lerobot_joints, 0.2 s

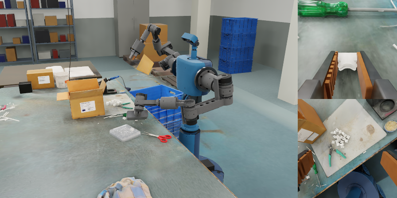R joints 63 7 -114 -73 -114 -103, 299 -497 348, 55 1 -83, -55 -74 -38, 68. L joints 10 87 -43 -137 62 79, 422 -10 20, -18 -79 -58, -98 22 0, 18. Camera 942 1678 811, -32 -88 -34, -94 34 0
{"right_j1.pos": 63.1, "right_j2.pos": 7.0, "right_j3.pos": -114.5, "right_j4.pos": -73.3, "right_j5.pos": -114.5, "right_j6.pos": -102.7, "right_grip.pos": 100, "left_j1.pos": 10.2, "left_j2.pos": 87.4, "left_j3.pos": -43.3, "left_j4.pos": -136.7, "left_j5.pos": 62.5, "left_j6.pos": 79.0, "left_grip.pos": 26}

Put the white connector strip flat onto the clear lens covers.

{"right_j1.pos": 63.1, "right_j2.pos": 7.0, "right_j3.pos": -114.5, "right_j4.pos": -73.3, "right_j5.pos": -114.5, "right_j6.pos": -102.7, "right_grip.pos": 100, "left_j1.pos": 10.2, "left_j2.pos": 87.2, "left_j3.pos": -43.7, "left_j4.pos": -136.6, "left_j5.pos": 62.4, "left_j6.pos": 78.9, "left_grip.pos": 0}
